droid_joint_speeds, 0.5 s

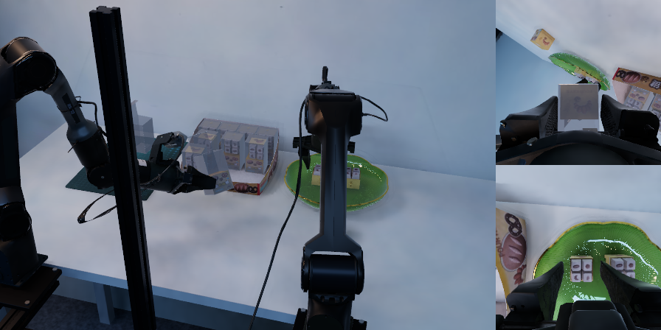R joints 10 131 -104 -5 47 10, 519 -206 48, 30 1 -95, 6 -100 1, 61. L joints -41 99 -22 14 -54 -36, 258 8 121, 54 -76 -37, 58 65 -49, 47. Camera -732 -358 803, 82 23 -52, 26 -96 0

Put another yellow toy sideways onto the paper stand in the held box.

[0.00, 0.05, -0.01, 0.00, -0.04, 0.00, 0.38, 0.00, 0.00, 0.00, 0.00, 0.00, 0.00, 0.63]
